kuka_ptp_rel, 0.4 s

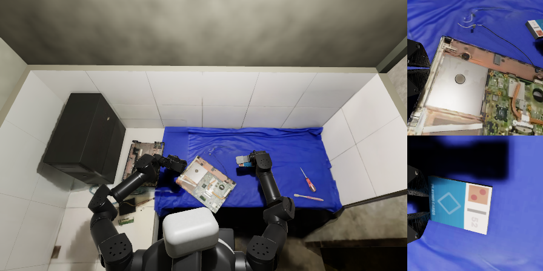R joints -44 -33 41 -55 47 2 65, 580 -375 20, 25 -8 -97, 96 15 24, 22. L joints -51 42 -67 -87 -7 9 -51, 519 80 98, 19 -51 -84, -87 31 -39, 0. Camera 80 -48 1343, 47 1 -88, 2 -100 0

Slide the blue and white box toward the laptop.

R: PTP_REL {A1 -0.05, A2 1.42, A3 0.18, A4 -0.78, A5 0.16, A6 1.74, A7 1.32}
R: GRIP(22.8)
L: PTP_REL {A1 -0.34, A2 -0.56, A3 -0.23, A4 2.47, A5 -0.05, A6 -2.49, A7 0.01}
